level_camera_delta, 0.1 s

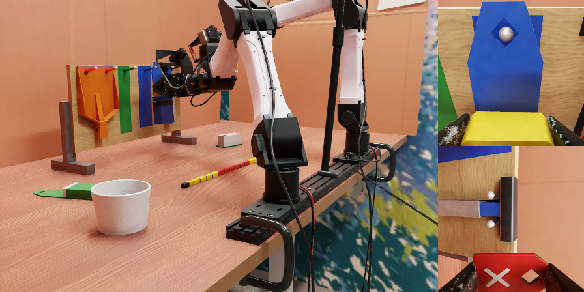R -75 -28 1416, -91 37 20, -34 -92 19, 50. L -167 73 1304, -85 11 51, 52 2 86, 52. Camera 277, 0 19 98, 100 0 0

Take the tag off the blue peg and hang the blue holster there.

R500500500500500500489 L495503504501499501458
